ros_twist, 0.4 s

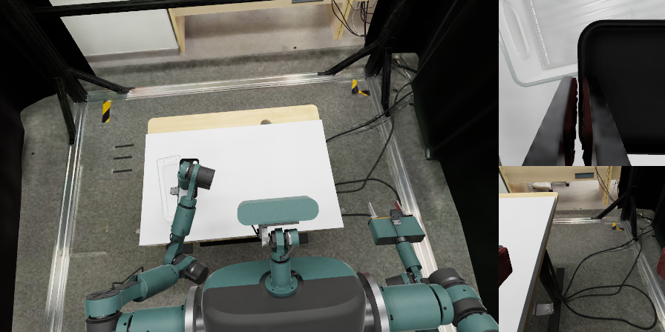R 315 -420 171, 92 0 -39, -1 -100 -3, 86. L 430 286 110, 2 17 -98, 100 -8 1, 2. Camera 32 56 1288, 39 -1 -92, -8 -100 -2

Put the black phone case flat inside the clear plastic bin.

right_twist: {linear: {x: 0.000, y: 0.000, z: 0.000}, angular: {x: 0.00, y: 0.00, z: 0.00}}
right_gripper: {position: 0.086}
left_twist: {linear: {x: 0.006, y: 0.124, z: -0.007}, angular: {x: 0.00, y: 0.03, z: 0.48}}
left_gripper: {position: 0.000}
